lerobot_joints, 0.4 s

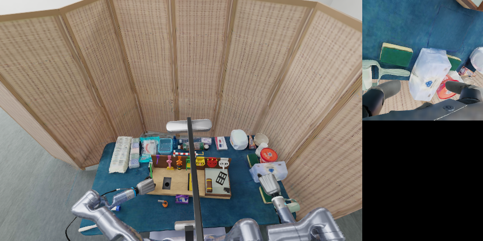R joints 2 -46 3 -107 -90 81 -41, 309 -471 246, 39 -18 -90, 88 37 30, 64, tips -15 87 132, -23 144 135, -28 81 85, -45 82 78, -63 85 73. L joints -45 -64 15 -81 111 68 45, 390 243 126, 51 10 -86, 18 -98 -1, 21, tips -5 93 118, 14 117 145, 16 84 79, 34 90 74, 51 88 66. Camera -105 22 1252, 69 -2 -73, -5 -100 -2
{"right_j1.pos": 2.3, "right_j2.pos": -45.7, "right_j3.pos": 3.4, "right_j4.pos": -106.6, "right_j5.pos": -90.0, "right_j6.pos": 80.8, "right_j7.pos": -41.5, "right_grip.pos": 61, "right_thumb_x.pos": -15.4, "right_thumb_y.pos": 87.1, "right_thumb_z.pos": 131.8, "right_index_x.pos": -22.8, "right_index_y.pos": 144.2, "right_index_z.pos": 134.8, "right_middle_x.pos": -28.2, "right_middle_y.pos": 81.5, "right_middle_z.pos": 85.3, "right_ring_x.pos": -45.0, "right_ring_y.pos": 82.3, "right_ring_z.pos": 77.6, "right_little_x.pos": -63.1, "right_little_y.pos": 85.1, "right_little_z.pos": 72.5, "left_j1.pos": -45.4, "left_j2.pos": -64.4, "left_j3.pos": 14.9, "left_j4.pos": -80.6, "left_j5.pos": 110.9, "left_j6.pos": 68.2, "left_j7.pos": 44.9, "left_grip.pos": 20, "left_thumb_x.pos": -5.2, "left_thumb_y.pos": 93.3, "left_thumb_z.pos": 117.6, "left_index_x.pos": 14.3, "left_index_y.pos": 117.0, "left_index_z.pos": 145.2, "left_middle_x.pos": 16.2, "left_middle_y.pos": 84.1, "left_middle_z.pos": 79.2, "left_ring_x.pos": 34.1, "left_ring_y.pos": 89.5, "left_ring_z.pos": 73.6, "left_little_x.pos": 51.4, "left_little_y.pos": 87.7, "left_little_z.pos": 66.4}

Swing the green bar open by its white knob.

{"right_j1.pos": 2.3, "right_j2.pos": -45.7, "right_j3.pos": 3.4, "right_j4.pos": -106.6, "right_j5.pos": -90.0, "right_j6.pos": 80.8, "right_j7.pos": -41.5, "right_grip.pos": 66, "right_thumb_x.pos": -15.4, "right_thumb_y.pos": 87.2, "right_thumb_z.pos": 131.7, "right_index_x.pos": -22.9, "right_index_y.pos": 143.6, "right_index_z.pos": 134.8, "right_middle_x.pos": -28.1, "right_middle_y.pos": 81.5, "right_middle_z.pos": 85.3, "right_ring_x.pos": -45.0, "right_ring_y.pos": 82.3, "right_ring_z.pos": 77.5, "right_little_x.pos": -63.1, "right_little_y.pos": 85.1, "right_little_z.pos": 72.5, "left_j1.pos": -44.2, "left_j2.pos": -65.3, "left_j3.pos": 5.0, "left_j4.pos": -103.4, "left_j5.pos": 84.7, "left_j6.pos": 55.0, "left_j7.pos": 71.8, "left_grip.pos": 18, "left_thumb_x.pos": -5.2, "left_thumb_y.pos": 93.3, "left_thumb_z.pos": 117.7, "left_index_x.pos": 14.3, "left_index_y.pos": 117.1, "left_index_z.pos": 145.2, "left_middle_x.pos": 16.2, "left_middle_y.pos": 84.1, "left_middle_z.pos": 79.2, "left_ring_x.pos": 34.1, "left_ring_y.pos": 89.5, "left_ring_z.pos": 73.6, "left_little_x.pos": 51.4, "left_little_y.pos": 87.7, "left_little_z.pos": 66.4}
